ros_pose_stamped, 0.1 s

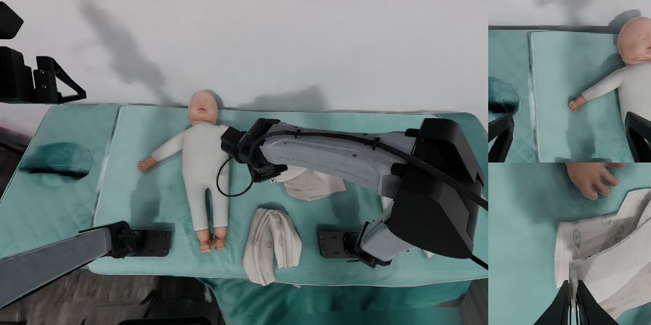R 218 -82 47, 12 -31 -94, 30 -89 33, 8. L 273 367 321, 47 1 -88, 2 -100 0, 98. Camera 47 14 569, 36 -1 -93, 1 -100 2
right_pose: {position: {x: 0.2175, y: -0.0824, z: 0.0471}, orientation: {x: 0.973, y: 0.161, z: 0.035, w: 0.165}}
right_gripper: {position: 0.0084}
left_pose: {position: {x: 0.2730, y: 0.3672, z: 0.3214}, orientation: {x: -0.970, y: -0.010, z: -0.242, w: 0.002}}
left_gripper: {position: 0.0982}

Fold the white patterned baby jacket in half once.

right_pose: {position: {x: 0.2115, y: -0.0923, z: 0.0256}, orientation: {x: 0.965, y: 0.166, z: 0.029, w: 0.202}}
right_gripper: {position: 0.0000}
left_pose: {position: {x: 0.2731, y: 0.3672, z: 0.3216}, orientation: {x: -0.970, y: -0.010, z: -0.243, w: 0.002}}
